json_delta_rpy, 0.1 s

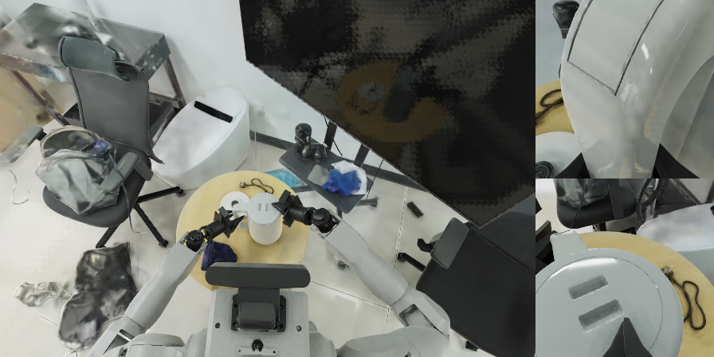R 518 -17 253, 45 79 -42, 87 -49 1, 0. L 524 128 141, 65 -71 -28, -74 -67 -1, 34. Camera 36 -26 1295, 50 3 -87, 4 -100 -2

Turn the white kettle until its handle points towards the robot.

{"right": {"position": {"x": -0.4, "y": -0.5, "z": 0.2}}, "left": {"position": {"x": -12.8, "y": -1.8, "z": 0.8}, "rotation": {"roll": 0.1, "pitch": -0.4, "yaw": -2.5}, "grip": 0.39}}
